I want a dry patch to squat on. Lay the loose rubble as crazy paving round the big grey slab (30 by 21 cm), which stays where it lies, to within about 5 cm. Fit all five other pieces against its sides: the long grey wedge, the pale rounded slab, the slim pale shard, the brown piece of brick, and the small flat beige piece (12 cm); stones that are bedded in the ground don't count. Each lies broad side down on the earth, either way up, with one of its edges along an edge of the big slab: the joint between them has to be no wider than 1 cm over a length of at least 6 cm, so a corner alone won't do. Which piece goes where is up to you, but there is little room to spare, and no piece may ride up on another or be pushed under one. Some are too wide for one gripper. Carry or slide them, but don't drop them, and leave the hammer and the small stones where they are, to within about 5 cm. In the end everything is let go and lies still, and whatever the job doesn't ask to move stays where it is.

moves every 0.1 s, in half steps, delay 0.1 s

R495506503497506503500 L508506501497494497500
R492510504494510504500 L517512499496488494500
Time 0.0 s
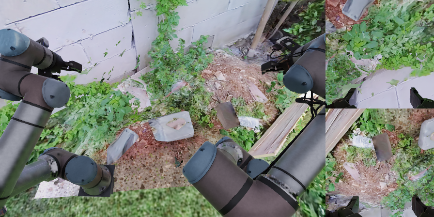C557 R616647393499587548400497504087 L395645397502586551400500503087

R480526510488526511500 L542528501487470487500
R470540515482538517500 L565544502479454480500
R453558522472558527500 L592564501470434471500
R440574529464572532500 L615578502463418465500
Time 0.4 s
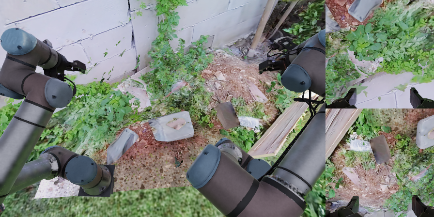C557 R614650394500590545401493513087 L399648397501588547400505492087

R430584532458584537500 L632586502459408459500
R425590536455590540500 L641592500456400456500
R420594537453594541500 L647596500454398455500
R418596536453596541500 L649596501454396455500
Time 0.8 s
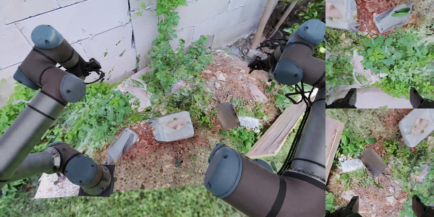C557 R606659398497595530413483546087 L414659397502595532412517455087

R418596536452598543500 L651598502452394455500
R418596536452598543500 L653598502452394453500
R418596536452598543500 L653598502452394453500
R416594537452596543500 L653600502452394453500
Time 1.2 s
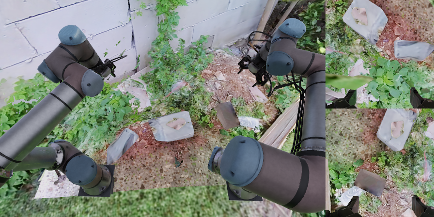C557 R596671402488598513442482579087 L432670398511598515444519419087

R424586534456588538500 L640592502456402456500
R430578532459580535500 L630584501458410461500
R446560524468562527500 L603566500466430468500
R458546520474548521500 L580552501474446477500
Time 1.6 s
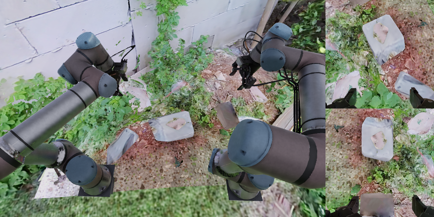C557 R587682407474597502478492597087 L449682398525597505485509402087

R473532512483532513500 L552534501482466484500
R483520507491518510500 L532520500490480491500
R491512503494510504500 L517510499494490494500
R496506501 L508504501497494497500
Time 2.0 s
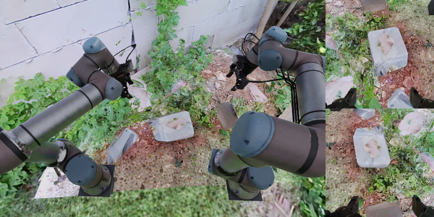C557 R583686408468595499494499600087 L457686398532595502503501400087

L504502499
hold
hold
hold
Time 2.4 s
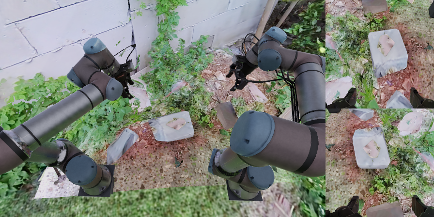C557 R583686408467594499495500600087 L457687398533594501505500400087

R506510502
R513520504499498502500
R534548511499496502500
R553572518499492502500
R576606525499490502500
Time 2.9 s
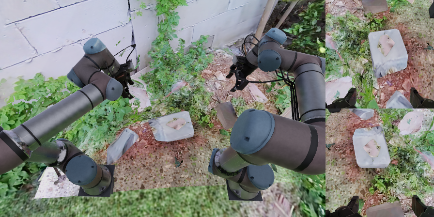C557 R584689409467594498495500600087 L457687398533594501505500400087

R593632531499486502500
R605654533499486502500
R611666535497484501500
R613674533497484501500
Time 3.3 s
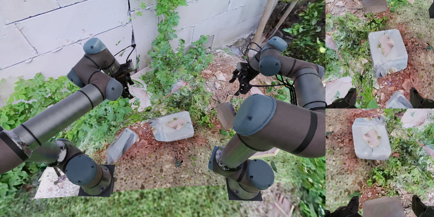C557 R593701412466594496491501600087 L457687398533594501505500400087

R611678533497484501500
R609680532497486501500
R608682531499486502500
R606684531499486502500
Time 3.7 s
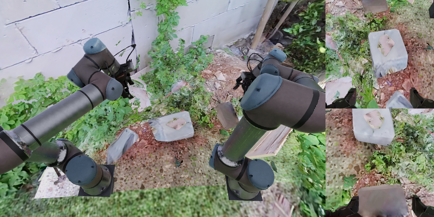C557 R608725417466594493483502599087 L457687398533594501505500400087

R604686530499486502500
R594674529497486501500
R586660526497488501500
R569626521500490500500
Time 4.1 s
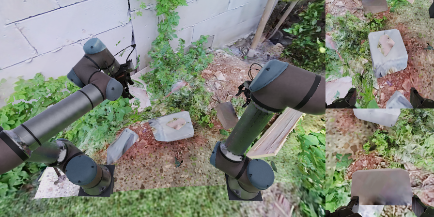C557 R620747421465593490478502597087 L457687398533594501505500400087

R554596516500494500500
R536562512
R523536508
R513518504
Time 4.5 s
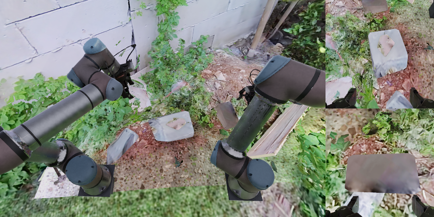C557 R626760423466593489475503597087 L457687398533594501505500400087

R508508503
R506504502
R504502501
hold
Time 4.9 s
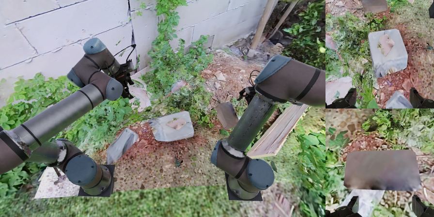C557 R628761423466593489475503597087 L457687398533594501505500400087

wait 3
R499514502
R499532502498500499500
R499566502
R497594501496500499500
R494604500
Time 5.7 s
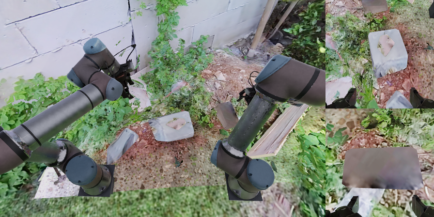C557 R628765423466593488475503597087 L457687398533594501505500400087

R491608497
R482588492
R474570489
R470548488
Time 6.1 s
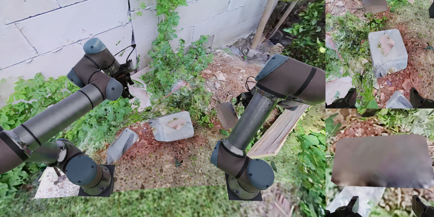C557 R627777423466593487475504597087 L457687398533594501505500400087

R468534489
R472522491
R477512492
R483506494501500498500
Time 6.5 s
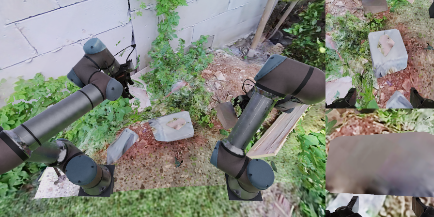C557 R624782422467593487475504597087 L457687398533594501505500400087

R487502496
R489498496499500496500
R491494497500500494500
R488490498501500492500
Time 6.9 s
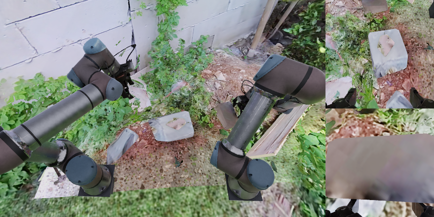C557 R623783422467594487475504597087 L457687398533594501505500400087

R484488497501500492500
R478488495501500492500
R475488494501500492500
R471490492498502493500
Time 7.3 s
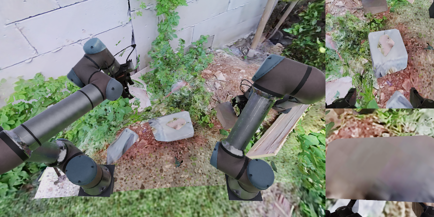C557 R622781422470595488475504597087 L457687398533594501505500400087

R465492491498502493500
R459494489497504495500
R500500500500500500500
hold
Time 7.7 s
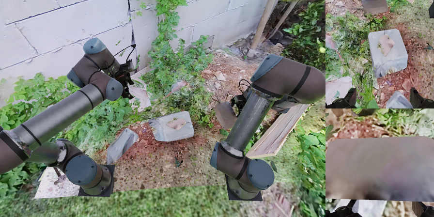C557 R620781421473595488475505597087 L457687398533594501505500400087

R504500501
R516502503
R514502502
R510502501
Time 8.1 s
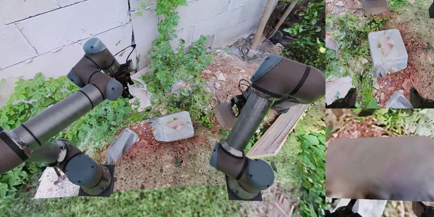C557 R620781421473596488475505597087 L457687398533594501505500400087

R506502500
hold
hold
hold
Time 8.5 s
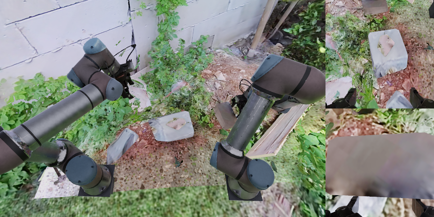C557 R621781422473595488475505597087 L457687398533594501505500400087

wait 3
R496498499
R494498498
R491498497
R489498496
R486496498
R488496498
R486496498501502498500
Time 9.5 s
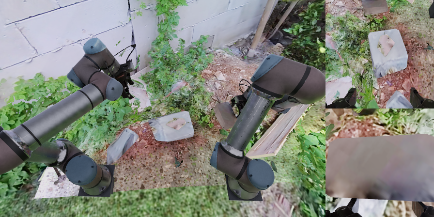C557 R621781421473595488475505597087 L457687398533594501505500400087

R484496497
R482498496
R482498496
R480498496498502499500
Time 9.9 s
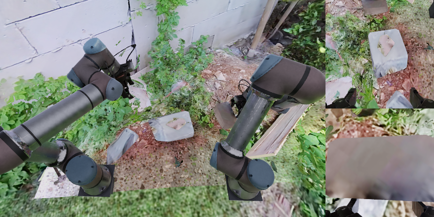C557 R620781421474596488476505597087 L457687398533594501505500400087

R481498494
R481498494
R483496494
R483498494
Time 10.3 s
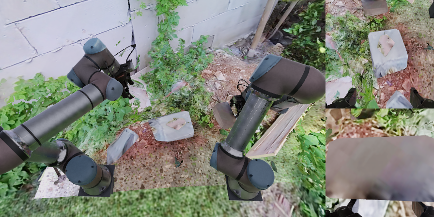C557 R618780421474596488476506597087 L457687398533594501505500400087

R483498494
R481498494498500499500
R479498493
R477498494496502499500
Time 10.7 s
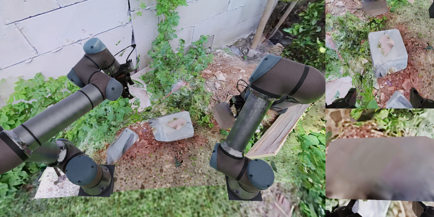C557 R617780420474596488476506597087 L457687398533594501505500400087

R477498494
R475498494
R473498493496502499500
R469498492
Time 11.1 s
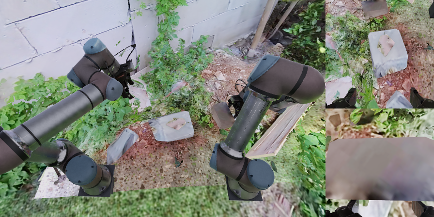C557 R614780420475596487477507597087 L457687398533594501505500400087

R467496491496504499500
R465496491
R465496491496504499500
R500500500500500500500
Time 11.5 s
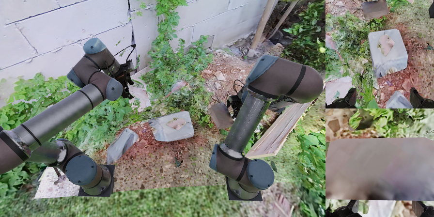C557 R612780419475596486478509597087 L457687398533594501505500400087

hold
R514500502
R516500503
R513500504
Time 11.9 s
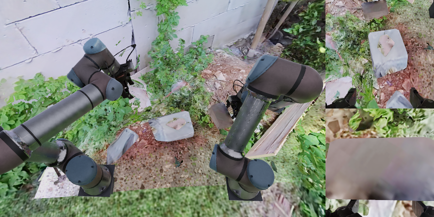C557 R612780419475596486478509597087 L457687398533594501505500400087

R508500503
R504500501
hold
hold
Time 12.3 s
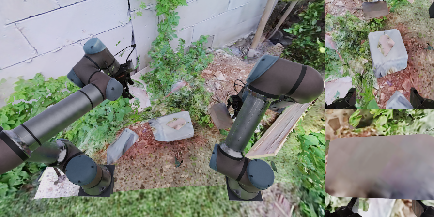C557 R613780419475596486478509597087 L457687398533594501505500400087

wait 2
R498502499
R494504498
R492504497
R489504496
R486502498
R486500498
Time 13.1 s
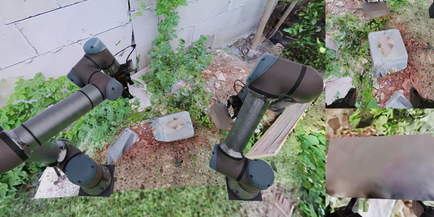C557 R613780419475596486478509597087 L457687398533594501505500400087

R482498496498502499500
R480498496
R500500500500500500500
hold
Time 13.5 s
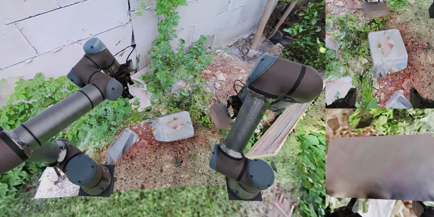C557 R612781419476596486478509597087 L457687398533594501505500400087

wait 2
R500500500
R498498499500496500500
R496496501500494500500
R495494503500490500500
R495492503500488500500
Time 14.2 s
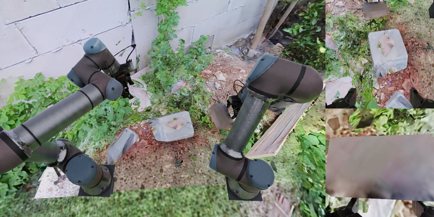C557 R612781419476596486478509597087 L457687398533594501505500400087

R494490504500486500500
R494490506500484500500
R495490509500482500500
R492492510500480500500
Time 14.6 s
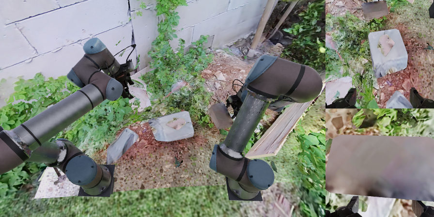C557 R612780420476596484472509596087 L457687398533594501505500400087

R492494510500480500500
R490498511500482500500
R488500511500484500500
R486502510500484500500
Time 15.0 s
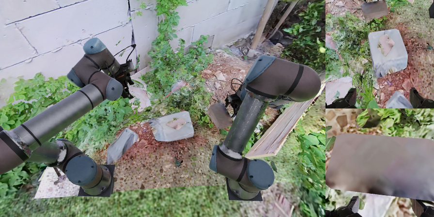C557 R611779421478596483464508593087 L457687398533594501505500400087

R484502510500486500500
R483502507500486500500
R483502507500486500500
R481502506498486499500
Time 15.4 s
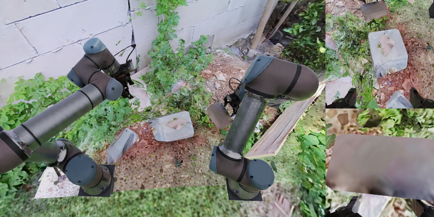C557 R610779422479596482460508591087 L457687398533594501505500400087

R482504504497486501500
R482504504497486501500
R482504504497486501500
R482504504498486499500
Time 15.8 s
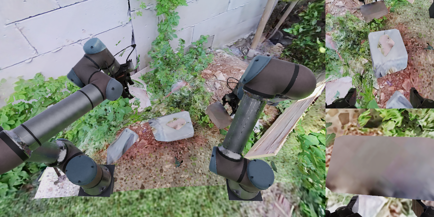C557 R608779424480596481454508588087 L457687398533594501505500400087

R482504504498486499500
R480506504500486500500
R480506504500486500500
R480506502499488502500
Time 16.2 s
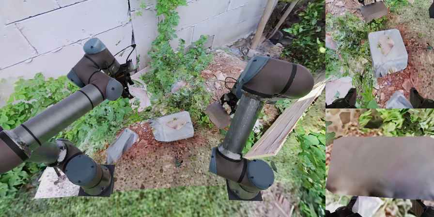C557 R606779425481596480449508586087 L457687398533594501505500400087

R480506502497488501500
R482508503497488501500
R480508502498486499500
R482510503498486499500
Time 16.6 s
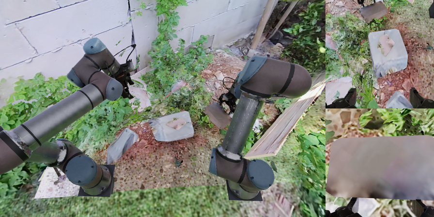C557 R605780426482596479445508583087 L457687398533594501505500400087

R480510502498488499500
R484510499498490499500
R500500500500500500500
hold
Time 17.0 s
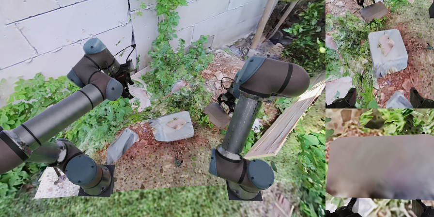C557 R604781426483596478442508581087 L457687398533594501505500400087

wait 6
R503500503 L511506504500504500500
R506500506 L522510509
R513496511 L554526520500512500500
R518492515 L582540531500520500500
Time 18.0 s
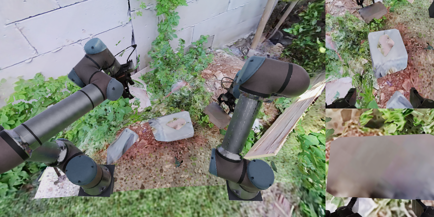C557 R604781426483596478442508581087 L458687398533594501504500400087

R516486514 L620558544500528500494
R515482511 L647574553500534500494
R515468511 L665586561501538498491
R517454512 L677596565501540498490
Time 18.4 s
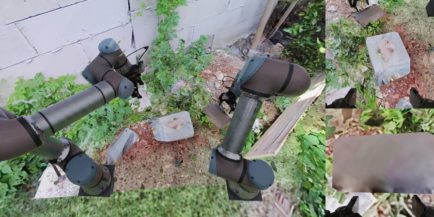C557 R606780428483596478442508581087 L471694403533594498494500400085

R518438515 L680602566501540498492
R518426515 L683606565501540498494
R514420502503512499492 L683610565501540498493
R509418492503522499492 L681612564501540498494
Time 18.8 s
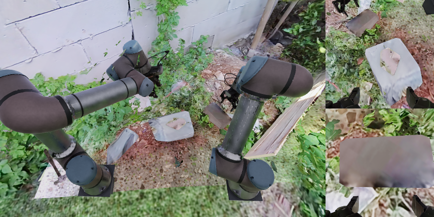C557 R608773429483596478442508581087 L492705411533594492477500403077

R502422473505544497477 L681616564501540498493
R498426455506562496477 L679618563500540500494
R495436439508580494463 L677620563500540500493
R494444429509594490466 L675622562500540500494
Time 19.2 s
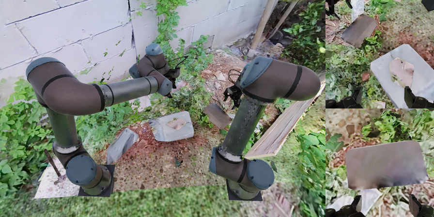C557 R608764426481597482455508589075 L514719419531594487461500408071

R492454422509602490460 L673624562498540499495
R492462417508608488463 L672628561498540499500
R492470415508610488460 L672630561499540497500
R492476415506612487463 L670632560499538497500
